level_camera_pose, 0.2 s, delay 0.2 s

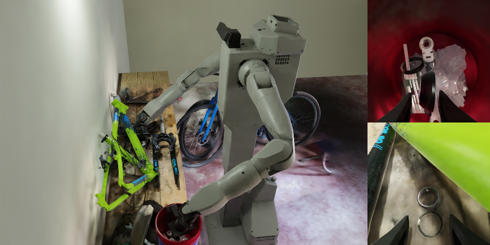R -264 1300 1609, 5 49 -87, -100 10 -1, 45. L -31 1227 908, -23 95 22, 85 9 52, 31. Camera 1332, 0 56 83, 100 0 0
R434825652505549413400510499045 L492807477477595522585509552031

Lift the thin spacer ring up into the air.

R434829651503546411400509501046 L492795481479595522586507551033
